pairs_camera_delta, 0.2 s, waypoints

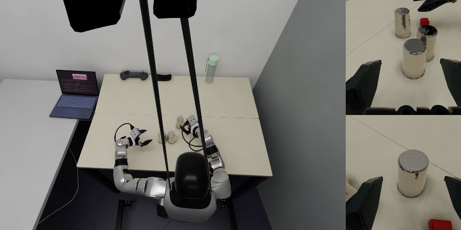R 76 51 1091, -55 -34 76, 79 -51 34, 67. L -143 118 1019, 80 -23 55, 53 69 -48, 66. Camera 1031, -2 -56 -83

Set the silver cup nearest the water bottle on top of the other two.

R: position x=+1 y=-3 z=-1 rotation rx=+0.2 ry=+0.3 rz=+0.0 grip=+1 | L: position x=-2 y=+2 z=+1 rotation rx=-0.5 ry=-0.3 rz=-0.3 grip=+1
